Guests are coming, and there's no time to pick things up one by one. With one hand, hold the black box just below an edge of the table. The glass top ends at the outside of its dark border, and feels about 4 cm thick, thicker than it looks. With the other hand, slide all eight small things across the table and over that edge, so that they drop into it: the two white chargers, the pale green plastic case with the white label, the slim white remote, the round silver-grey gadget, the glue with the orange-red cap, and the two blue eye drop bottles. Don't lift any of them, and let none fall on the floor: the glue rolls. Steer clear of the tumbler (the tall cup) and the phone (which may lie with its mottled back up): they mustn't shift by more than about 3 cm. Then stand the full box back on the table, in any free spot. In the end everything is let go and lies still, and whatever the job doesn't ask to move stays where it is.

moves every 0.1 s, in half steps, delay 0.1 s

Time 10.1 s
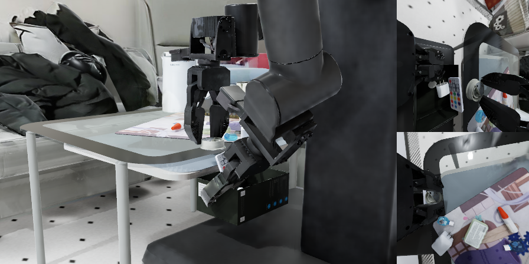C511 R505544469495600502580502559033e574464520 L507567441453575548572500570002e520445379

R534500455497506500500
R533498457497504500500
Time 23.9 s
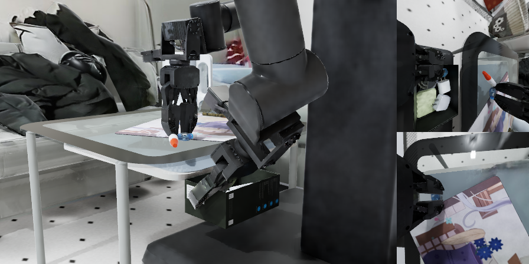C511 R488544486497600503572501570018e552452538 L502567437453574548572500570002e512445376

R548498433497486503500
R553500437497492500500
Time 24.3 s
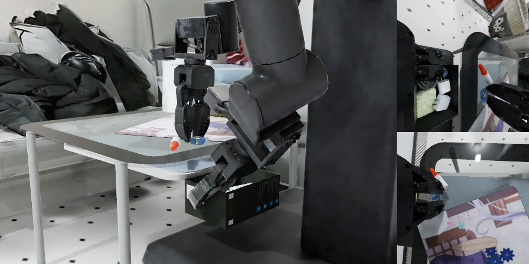C511 R497543475494600501566503575018e556455535 L502567437453574548572500570002e512445376

R559500445
R552500453499502499500
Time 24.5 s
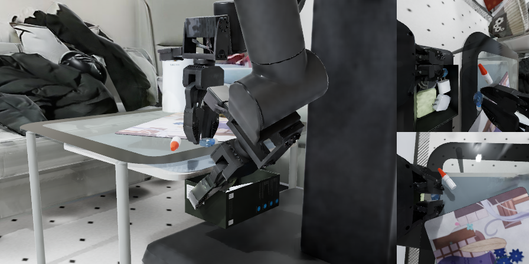C511 R502543469494600501566503575018e558457533 L502567437453574548572500570002e512445376

R546500458499504499500e531520474
R540500464
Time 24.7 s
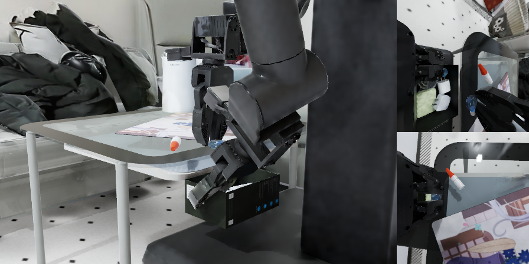C511 R506543465494600501566503575018e561458531 L502567437453574548572500570002e512445376

R539500465500504497500
R514486491497504503500
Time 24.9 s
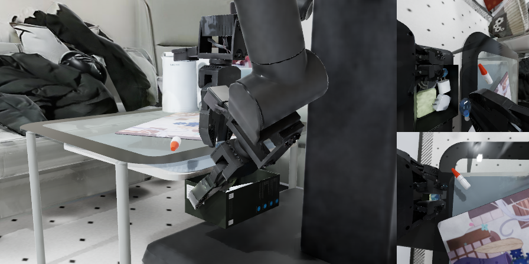C511 R510543462494600501567503574018e563460529 L502567437453574548572500570002e512445376

R495474506495500506500
R476460530494500513500
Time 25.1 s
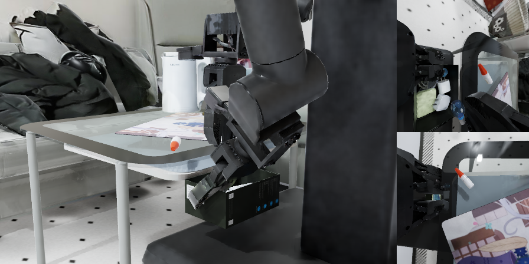C511 R512542461494600500568504573018e565460529 L502567437453574548572500570002e512445376

R470450537493500517500
R500460551498502511500
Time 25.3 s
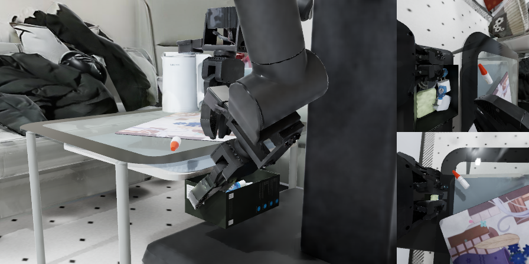C511 R509538465489599498568509573018e567459534 L502567437453574548572500570002e512445376

R529472561502502507500
R557482574504504504500
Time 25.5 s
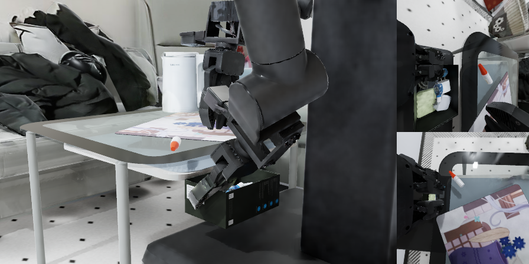C511 R510535471485599498568512573018e571457540 L502567437453574548572500570002e512445376

R569482582504504504500
R573482583504504504500
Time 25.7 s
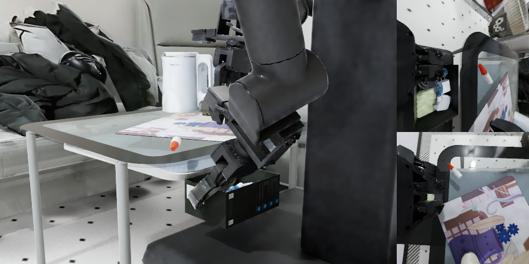C511 R516533479484599500569511572018e578454546 L502567437453574548572500570002e512445376

R572482582504504504500
R564482573503504503500e590454540
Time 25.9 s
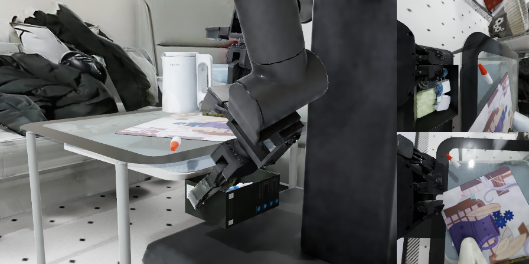C511 R524532489483598502570511571018e587450553 L502567437453574548572500570002e512445376

R558484564503502503500e584454529
R539488543
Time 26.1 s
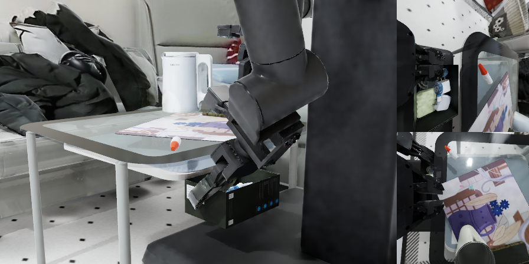C511 R530530497482598504570510570018e595445557 L502567437453574548572500570002e512445376

R527492527501502501500
R510494509
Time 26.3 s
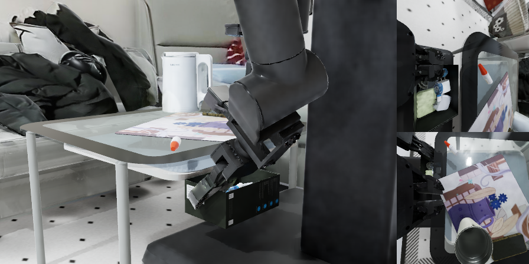C511 R534529501481598505571510570018e601441559 L502567437453574548572500570002e512445376

R504498501
R501498496
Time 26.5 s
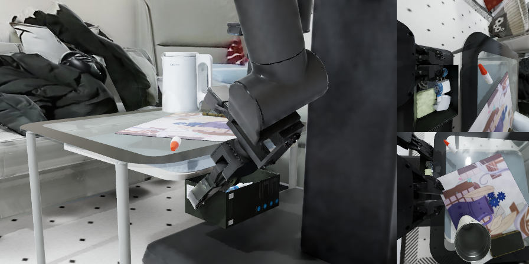C511 R535529502481598506571510570018e602440559 L502567437453574548572500570002e512445376

R500500497
hold
R488500489499496501500
R478502483499492501500
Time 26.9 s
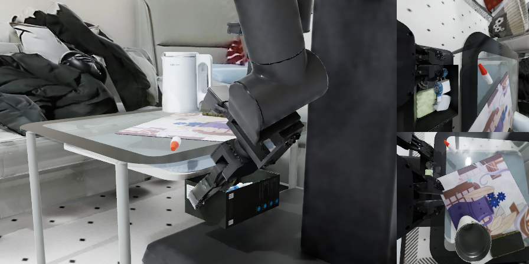C511 R534529502481598505571510570018e601440559 L502567437453574548572500570002e512445376

R448502465500484506505
R425504452501478508505
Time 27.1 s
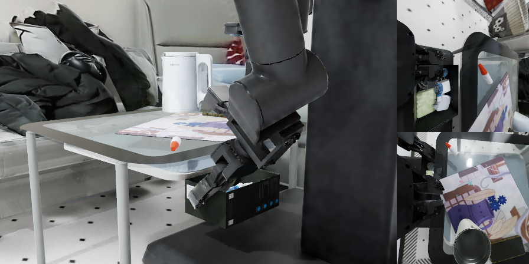C511 R531529499480598504568511573018e598442559 L502567437453574548572500570002e512445376

R401506439499472510506
R391510436502468510500
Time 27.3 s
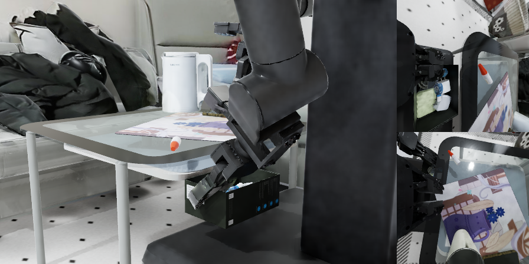C511 R523530493477597502560513579022e591446557 L502567437453574548572500570002e512445376

R384508435502468513505e403534459
R387508435501468511500e408526456
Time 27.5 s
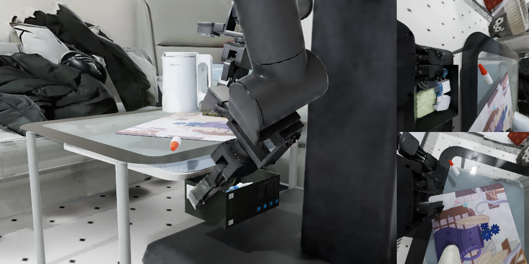C511 R512531486473596499550515585024e580449554 L502567437453574548572500570002e512445376

R390510435501470508505
R388508433502468510500
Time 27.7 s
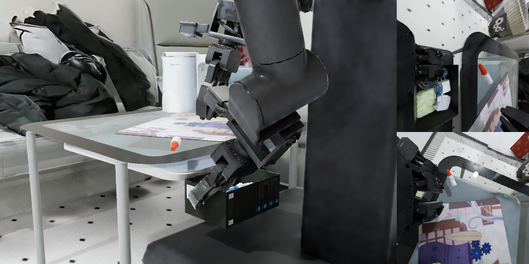C511 R501532479470595495539517591027e570451549 L502567437453574548572500570002e512445376

R397508444502470510500
R409508452502474510500e429500451
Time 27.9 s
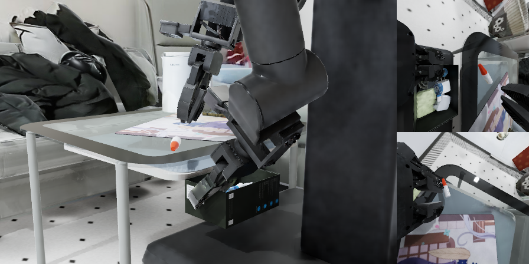C511 R490532471467594491527519594029e560452544 L502567437453574548572500570002e512445376

R440524471504484501500e452504452
R465534479504492493500
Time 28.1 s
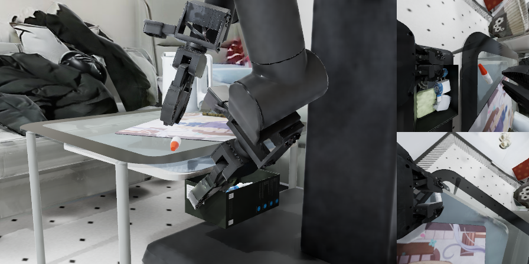C511 R481533467465593489518518597029e553451540 L502567437453574548572500570002e512445376

R487546491505496488500
R494548498506500487500
